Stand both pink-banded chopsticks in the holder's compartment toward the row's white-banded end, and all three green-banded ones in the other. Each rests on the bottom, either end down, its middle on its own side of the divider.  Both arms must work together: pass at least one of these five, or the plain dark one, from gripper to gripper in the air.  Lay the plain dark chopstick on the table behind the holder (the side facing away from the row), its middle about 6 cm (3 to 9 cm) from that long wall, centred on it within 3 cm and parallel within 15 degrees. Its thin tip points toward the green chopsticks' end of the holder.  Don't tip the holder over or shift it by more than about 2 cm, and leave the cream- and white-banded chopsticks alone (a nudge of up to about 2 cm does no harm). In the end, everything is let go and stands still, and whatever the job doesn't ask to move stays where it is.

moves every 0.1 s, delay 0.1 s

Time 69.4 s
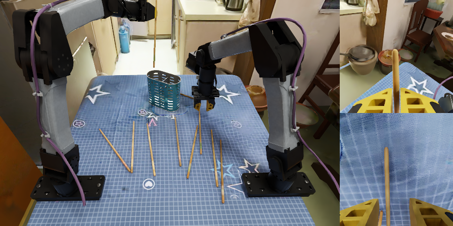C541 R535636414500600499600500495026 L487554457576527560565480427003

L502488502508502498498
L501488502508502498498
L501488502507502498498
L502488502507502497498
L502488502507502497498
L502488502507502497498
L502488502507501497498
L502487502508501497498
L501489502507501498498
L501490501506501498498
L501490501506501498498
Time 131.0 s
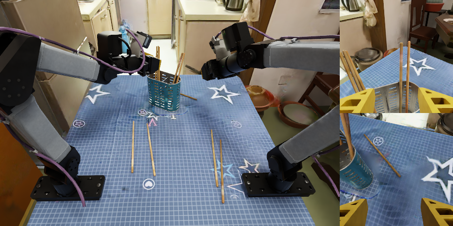C541 R538595420471562573594502535049 L488584426573519566567499426040

L493490488502503499500
L495490490503503499500
L497492492503503498500
L498494493503503499500
L498494493503502499500
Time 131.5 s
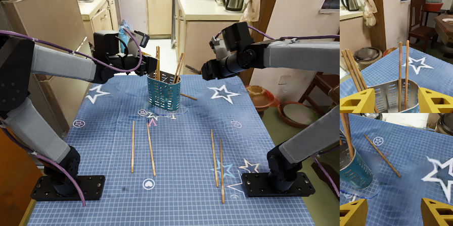C541 R538595420471562573594502535049 L486583424573520565567499426040

L498492494503502498500
L498492494503502498500
L498491494504502498500
L498491494504502498500
L498491494504502498500
L498490495504502498500
L498490495504502498500
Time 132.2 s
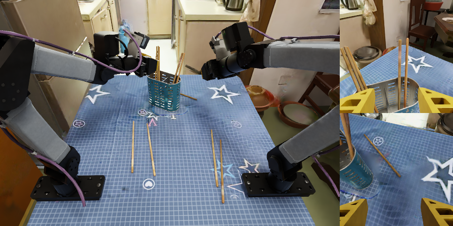C541 R538595420471562573594502535049 L486584424573520565567498425040

L498489496504502498500
L499490496504502498500
L499490496504502498500
L499490496504502498500
L499490496504502498500
L499490497504501498500
L499490497504501498500
L499490497504501498500
L499490497504501498500
L499490497504501498500
L499490497504501498500
L499490497504501499500
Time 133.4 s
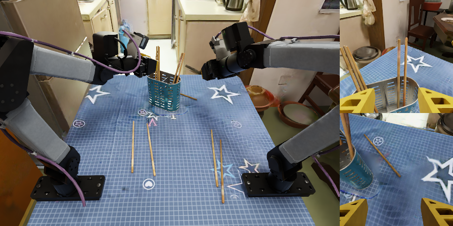C541 R538595420471562573594502535049 L486584423574520565566498425040

L500491499503501499500
L500495499
L500497500
L500497500
L500497500
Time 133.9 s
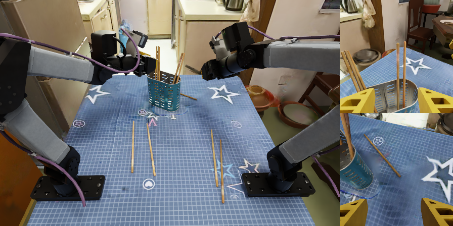C541 R538595420471562573594502535049 L486582423574518565566499425040

L500497500
L500497500
L500497500
L500498501
L500498501
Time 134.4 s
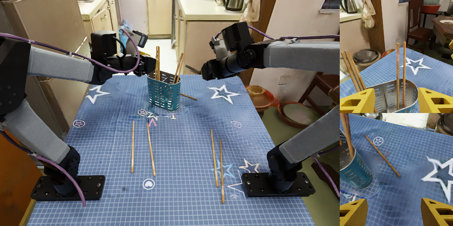C541 R538595420471562573594502535049 L486582423574518564566499425040

hold
hold
hold
hold
hold
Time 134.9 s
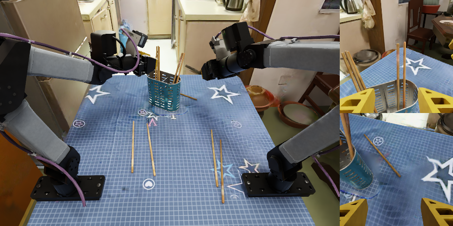C541 R538595420471562573594502535049 L486582423574518564565499424040

done
